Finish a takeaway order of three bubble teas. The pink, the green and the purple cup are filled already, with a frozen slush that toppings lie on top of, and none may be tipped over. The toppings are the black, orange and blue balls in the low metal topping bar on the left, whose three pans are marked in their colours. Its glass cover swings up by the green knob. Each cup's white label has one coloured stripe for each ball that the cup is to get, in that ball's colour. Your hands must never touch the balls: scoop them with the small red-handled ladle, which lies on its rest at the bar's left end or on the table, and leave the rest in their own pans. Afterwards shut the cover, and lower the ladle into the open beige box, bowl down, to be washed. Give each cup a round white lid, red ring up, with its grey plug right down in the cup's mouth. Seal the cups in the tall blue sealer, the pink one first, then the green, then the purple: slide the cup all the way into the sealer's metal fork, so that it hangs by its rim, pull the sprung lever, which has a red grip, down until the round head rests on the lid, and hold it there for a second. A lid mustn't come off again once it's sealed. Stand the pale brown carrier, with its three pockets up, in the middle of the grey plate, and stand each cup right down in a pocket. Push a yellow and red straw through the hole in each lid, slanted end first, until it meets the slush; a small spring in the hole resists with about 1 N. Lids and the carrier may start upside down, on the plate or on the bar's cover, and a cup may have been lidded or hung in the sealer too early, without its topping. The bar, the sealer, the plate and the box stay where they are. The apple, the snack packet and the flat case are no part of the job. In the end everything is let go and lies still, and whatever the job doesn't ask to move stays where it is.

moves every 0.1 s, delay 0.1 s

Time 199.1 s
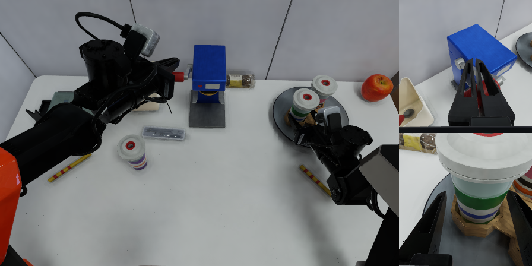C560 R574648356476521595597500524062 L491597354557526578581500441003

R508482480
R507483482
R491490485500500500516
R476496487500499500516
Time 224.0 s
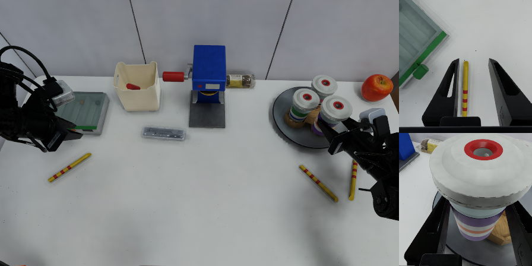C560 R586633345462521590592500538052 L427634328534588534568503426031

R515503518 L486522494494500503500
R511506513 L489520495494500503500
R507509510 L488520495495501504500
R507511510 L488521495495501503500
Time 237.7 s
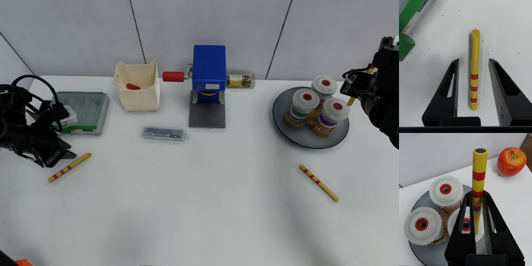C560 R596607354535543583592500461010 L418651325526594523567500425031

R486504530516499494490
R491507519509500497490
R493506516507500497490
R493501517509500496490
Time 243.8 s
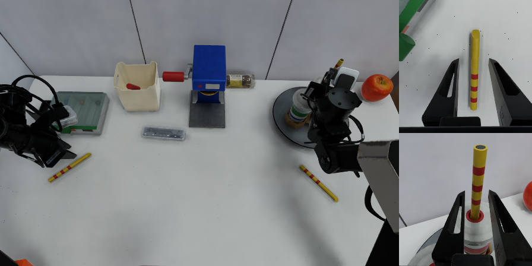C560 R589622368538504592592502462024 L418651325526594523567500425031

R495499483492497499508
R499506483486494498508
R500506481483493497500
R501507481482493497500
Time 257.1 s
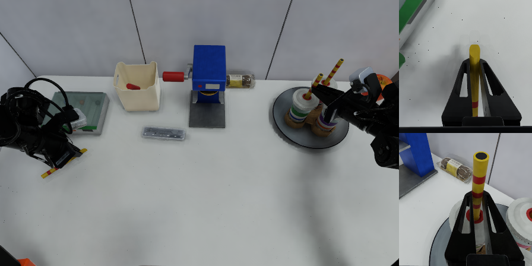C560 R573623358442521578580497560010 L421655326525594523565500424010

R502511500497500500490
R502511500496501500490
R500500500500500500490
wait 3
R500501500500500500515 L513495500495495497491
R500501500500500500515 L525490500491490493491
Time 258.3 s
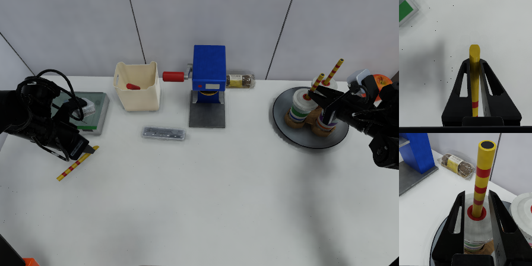C560 R573625358441523577579498561024 L436648325534593513580478444010

R513481486 L536489501488488492491
R512482486 L536489501488488492491
R499485482502500499508 L536489501488489492491
R487486479503499499508 L536490500488489492491
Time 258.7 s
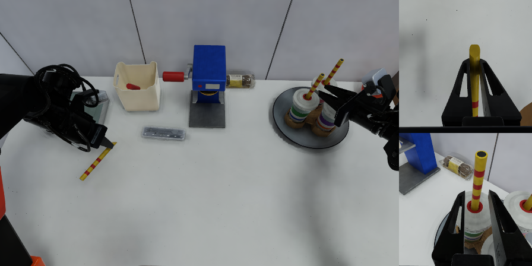C560 R577619352441522578580497561027 L450642325543590505585461465010

R480484475504498499500 L536490501488488493491
R478484474505498499500 L536490500488488493491
R478483474505498499500 L536489501488488492491
R478484474505498499500 L535489500488488492491
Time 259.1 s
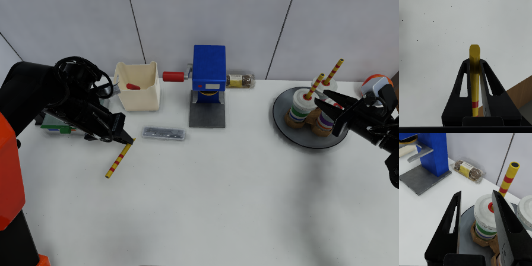C560 R569614343440519578578493562031 L464636325553585499584447490010

R478483474505498499500 L535490501489488492491
R478484473504497499500 L536490500489488492491
R478483473504497499500 L536489500489488492491
R479484473505498499500 L536488501489489492491
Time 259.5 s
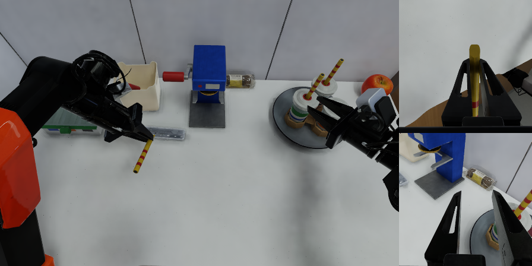C560 R561608333438516577576488563031 L477631324563578497577438517010

R479484473505498499500 L536488501489489492491
R478485473504497499500 L537489501489488492491
R478483473504497499500 L537489500490488492491
R478484473504497499500 L536488499490488492491
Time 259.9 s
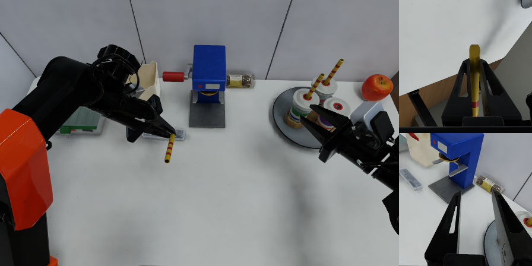C560 R553603324437513577575484564031 L491625325572569498564435542010

R478484472505497500500 L536488498489488492491
R478484472505497500500 L536486498490489492491
R478484472505497499500 L536486498491489492491
R478484473505497499500 L536486498490488491491
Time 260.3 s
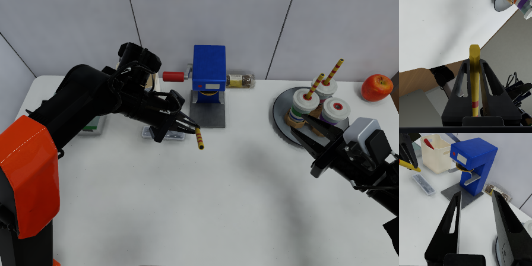C560 R545597314435510576573479565031 L505620325579561502546438564010

R477487483504497500500 L535486497490488491491
R477490493503497500500 L534486497491489492491
R485494498 L522492497495494496491
R493496499 L519493498496495496491
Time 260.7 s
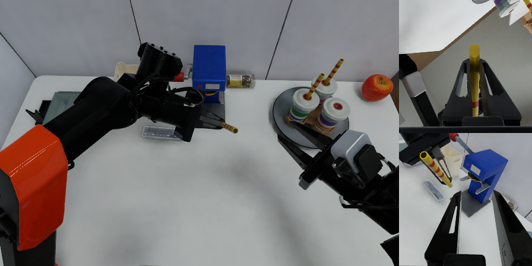C560 R538594310433508574571477566031 L517614324585553506529444577010

R498497500 L520493501493492495491
R499497500 L520494500494493496491
R499497500 L515497498496496498491
R499497500 L513498500497497498491
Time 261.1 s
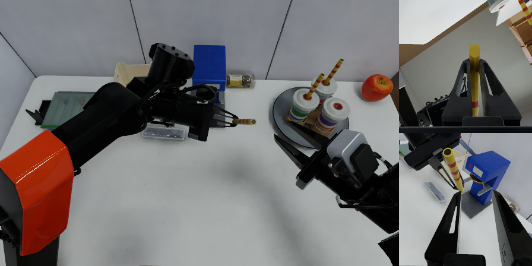C560 R537594310433507574571477566031 L523611324586549511518450584010

R499498500 L512499501497496497491
L511500500498497498491
L509501499497498499491
L508499500497498499491
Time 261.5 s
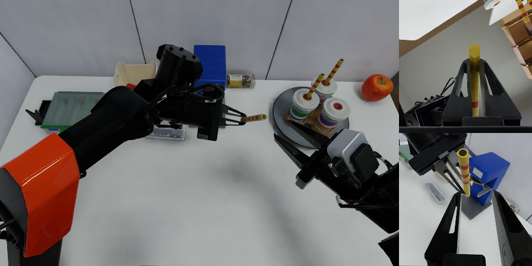C560 R537594310433507574571477566031 L526610324587547513513452587010

L509500501498497499491
L509501500497497498491
L507501499
L503503500
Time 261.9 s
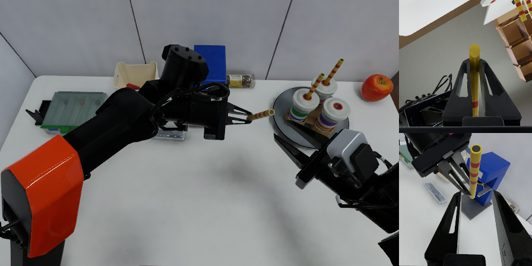C560 R537594310433507574571477566031 L529608324588545515508454589010

L502504501
L501503501
L501503500
L501502500
L501502500
L501502500
L501502500
hold
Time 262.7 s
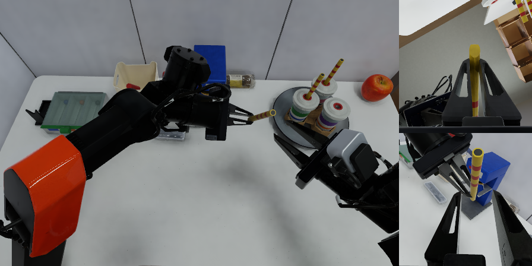C560 R537594310433507574571477566031 L530609324588545515508455589010

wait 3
R494500507
R489501512
R489501512499501500500
R491500510
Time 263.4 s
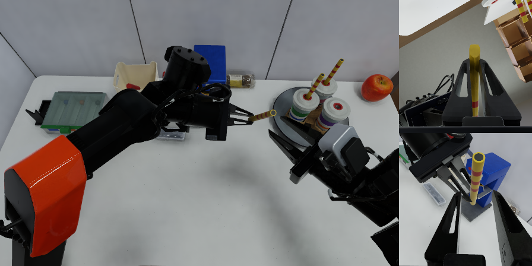C560 R534595313434508575572477566031 L530609324588545515508455589010

R492498508
R493500507
R494500506
R495499505
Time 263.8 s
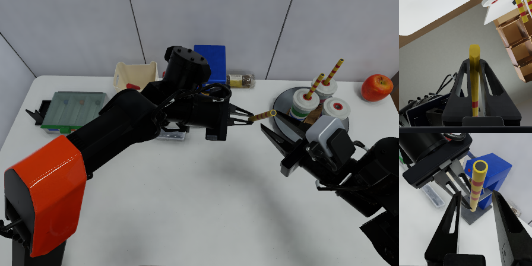C560 R532595316434508575572476566031 L530609324588545515508455589010

R495498505
R495498505
R495499505
R497499503
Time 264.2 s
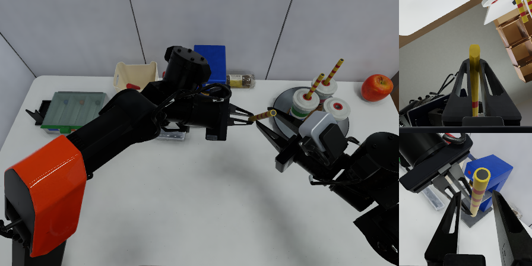C560 R530595318434508575572476566031 L530609324588545515508455589010

R499498501
R500497500501500500468
R500498500501500500468
R500498500500500501483
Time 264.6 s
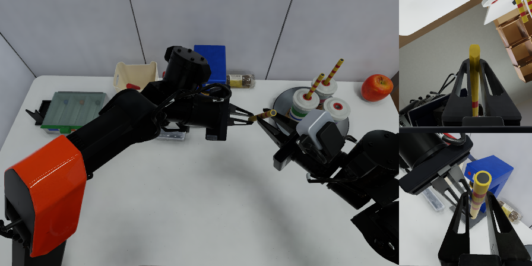C560 R530595318434508575572476566010 L530609324588545515508455589010

R500499500500500501490
R500499500500500500490
R500499500500500500490
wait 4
L500500500500500500520
L500500500500500500520
L500500500500500500515
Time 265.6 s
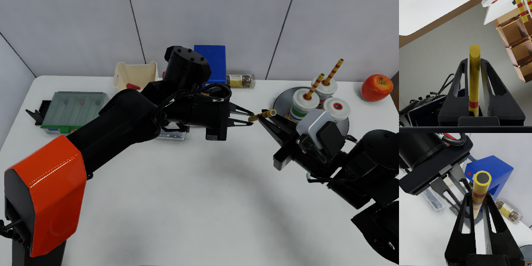C560 R530595318434508575572476566010 L530609324588545515508455589027

hold
hold
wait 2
L491496499
L485493499
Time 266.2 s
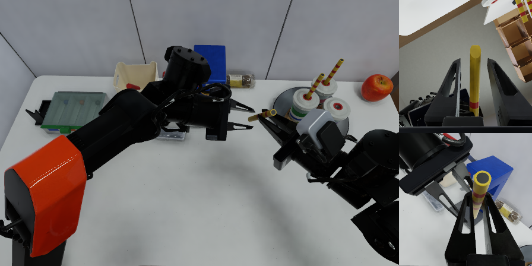C560 R530595318434508575572476566010 L530610323588546514509456589029

L482490499
L486488499
L489491498
L490493498
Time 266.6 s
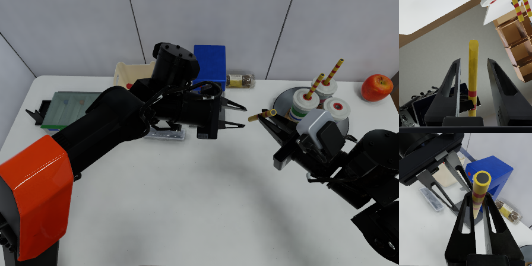C560 R530595318434508575572476566010 L525607323588545515508455589029

L490494499
L490493499
L491494498
L491494498
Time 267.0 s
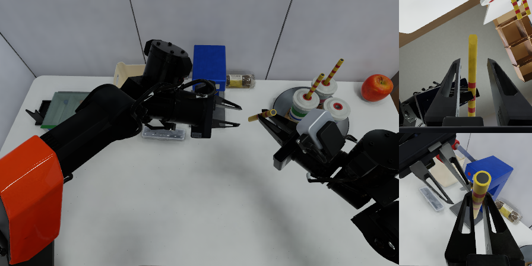C560 R530595318434508575572476566010 L522605323588546515508455589029

L492495498
L495496499
L497497499
L498498500
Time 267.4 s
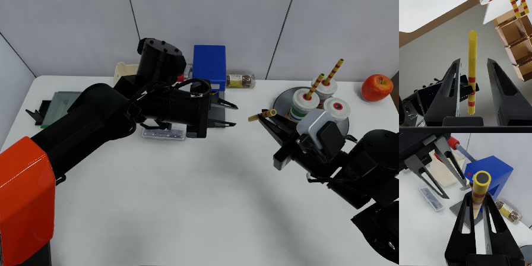C560 R530595318434508575572476566010 L520604323588545515508455589029

L498498500
L498499500
L498499500
L499498500
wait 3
R512502507498500500490 L487501498505501506500
R524504513495501499490 L474502497509503511500
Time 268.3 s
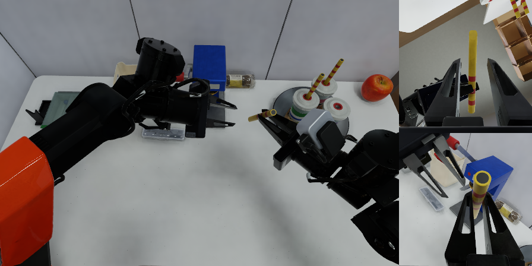C560 R530595318432509573570477567010 L518605322586548515511453588029

R533505520494504498490 L466499497510503512500
R533504520494504498490 L464498497511503512500
R534505521494503498490 L464499496511503513500
R534505521494503498490 L464499495511502513500
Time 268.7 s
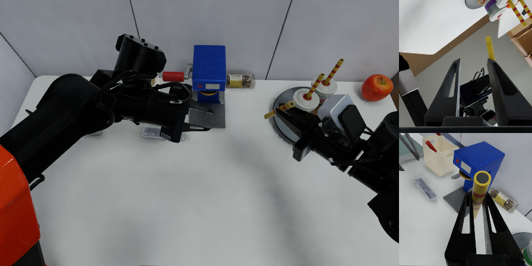C560 R542597325435517574571482568010 L505607321577561518526443578029

R535505521494504498490 L464498495511502513500
R534505520494504498490 L463498494511503513500
R534505520494504498490 L463500495511503513500
R534505520493503498490 L463500495511503513500
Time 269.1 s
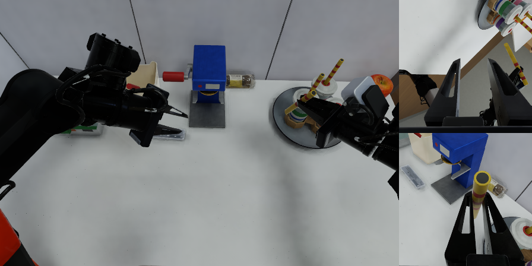C560 R553599331437524574573485567010 L492607320567570525540437567029

R534505520493503498490 L463500494511503514500
R534505520494503499490 L463500494511503513500
R534505520494503499490 L464500494511503513500
R535505520493503498490 L463500494512503513500
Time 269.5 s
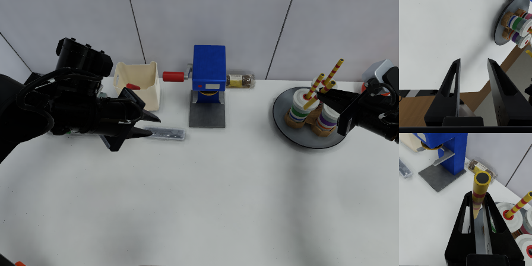C560 R566602338440534572575491566010 L476609319553578535558437552029

R534505520494503498490 L463499493512503513500
R534504520494503498490 L463499493512502513500
R534505519493503498490 L463499494512503513500
R534505519494503499490 L463499494512503513500
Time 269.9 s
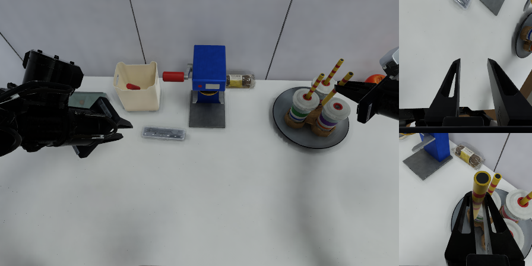C560 R578605345443543570576495565010 L462610317539580545573443538029

R534506519494503499490 L463499494512502512500
R534507519494503498490 L463499493512503512500
R525512514496502499490 L462499493512503513500
R516517509 L462499494512502513500
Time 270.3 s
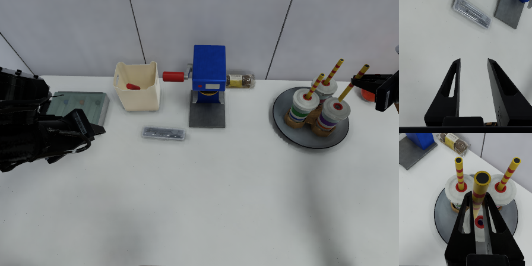C560 R590608351446549568578498563010 L447611315527578556585453524029

R507513503 L463499494513502513500
R504505501 L463500494513502513500
R502501500 L462500493512502513500
R502500500 L462500493512502513500
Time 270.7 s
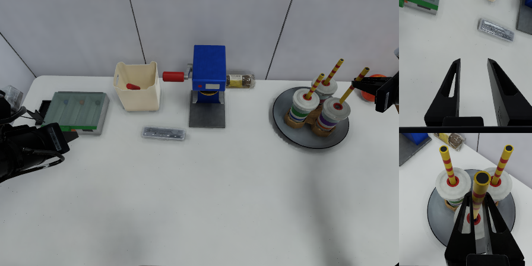C560 R591611352446550568578500563010 L433611314516572568594468511029

R502500500 L462499493513502512500
R502500500 L463500493512501512500
R502500500 L475500494508499507500
L480500495507500506500
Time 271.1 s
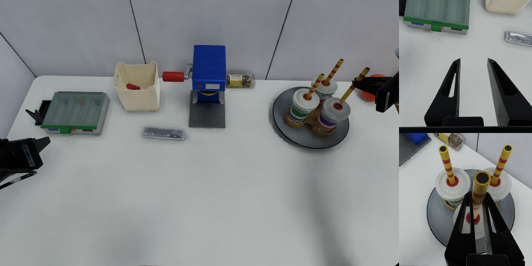C560 R591611352446550568578499562010 L420612313508563577598482504029

L480500497507502508500
L478501496506500507500
L484501497505499504500
L486501498504499504500
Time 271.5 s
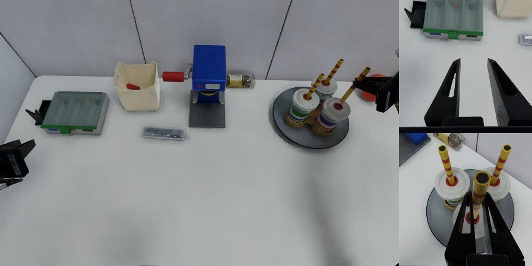C560 R592611352446550568578499562010 L414612312505556582600491500029

L488500498504500504500
L490500498503500503500
L491501499503500503500
L491501499502500503500
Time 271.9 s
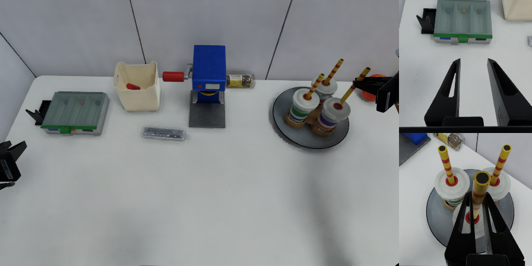C560 R592611352446550568578499562010 L410612311504552585600496498029

L491501499502500503500
L491500499503500503500
L495501499
L498501499
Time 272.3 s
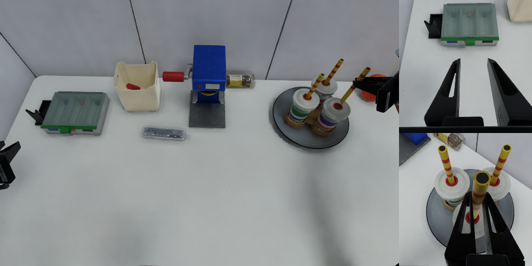C560 R592611352446550568578499562010 L407612311502550586600500497029

hold
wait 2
R500502499
R500504498
R500506498
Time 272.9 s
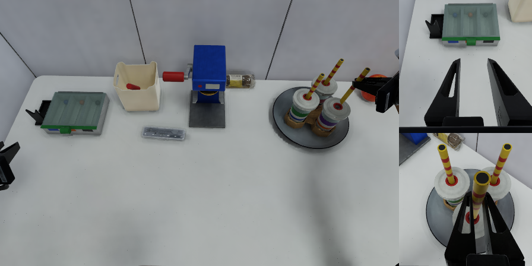C560 R592612352446550568578499562010 L407612311502550587600500497029

R500505499
R500505499
R500506499
R499506499
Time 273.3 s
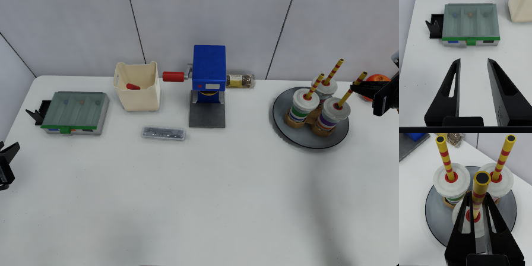C560 R592615352446550568578499563010 L407612311502550587600500497029

R499506499
R499505500
R499506500
R499506500
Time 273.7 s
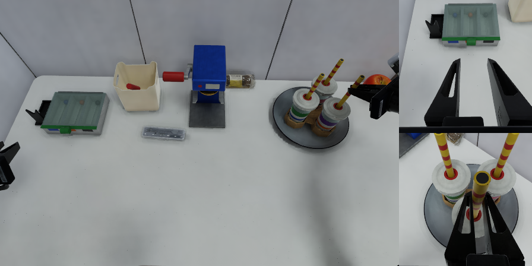C560 R592617352446549568578499563010 L407612311502550587600500497029

R499507499
R499507499
R499508500
R499507500
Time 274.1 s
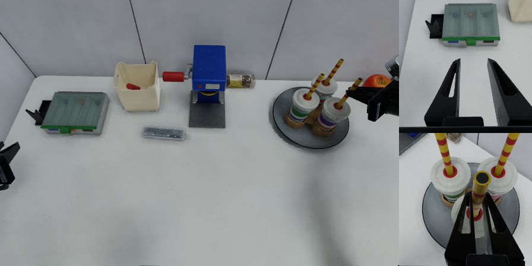C560 R592619352446549568578499563010 L407612311502550587600500497029

R499507499
R499508499
R498508499
R498507500
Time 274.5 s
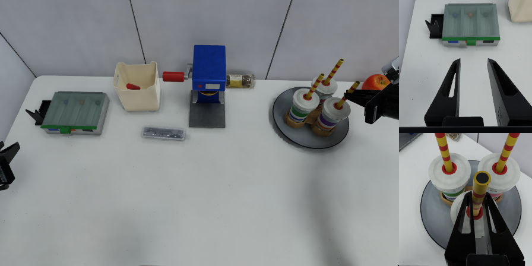C560 R592622352446549568578499563010 L407612311502550587600500497029

R499508500
R499508499
R499509499
R500500500500500500490
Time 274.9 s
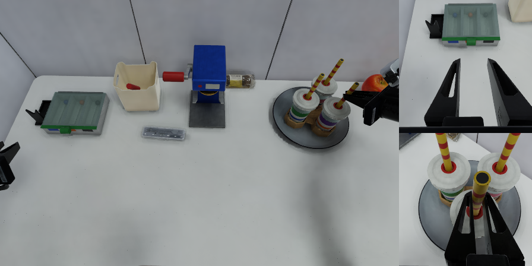C560 R591622352446548569578497563010 L407612311502550587600500497029

hold
hold
hold
hold
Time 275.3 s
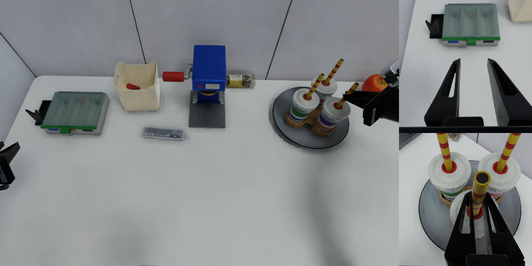C560 R591623351446548569578497563010 L407612311502550587600500497029

R499502500500500500515
R499502500500500500515
R500501500500500500511
hold
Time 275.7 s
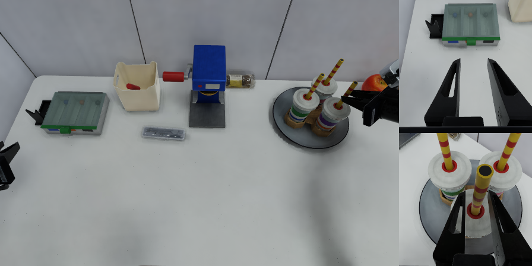C560 R591623351446548569578498563024 L407612311502550587600500497029

hold
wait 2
R508486491
R517472481
R522462478
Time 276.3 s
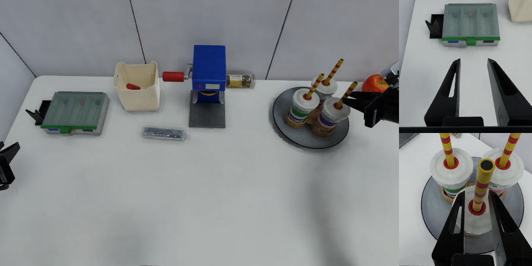C560 R594621348445550567577500563024 L407612311502550587600500497029

R521459478
R512476487
R506490496
R501497500
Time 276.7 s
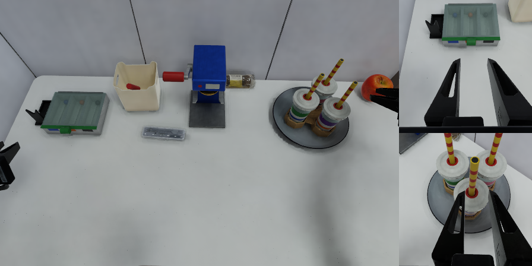C560 R599610342447548569578497562024 L407612311502550587600500497029

hold
hold
hold
hold
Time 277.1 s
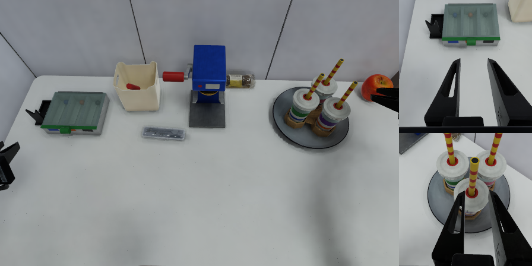C560 R599610342446548569578497562024 L407612311502550587600500497029

hold
hold
hold
hold
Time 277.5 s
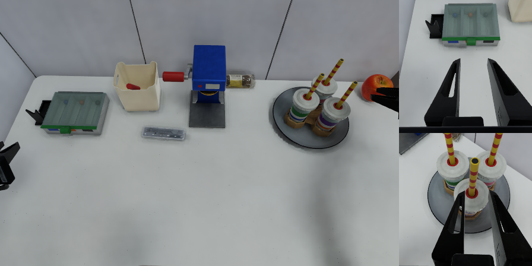C560 R599610342446548569578497562024 L407612311502550587600500497029

hold
hold
hold
hold
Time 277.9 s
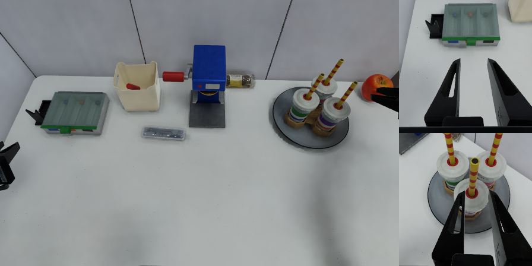C560 R599610342446548569578497562024 L407612311502550587600500497029

done
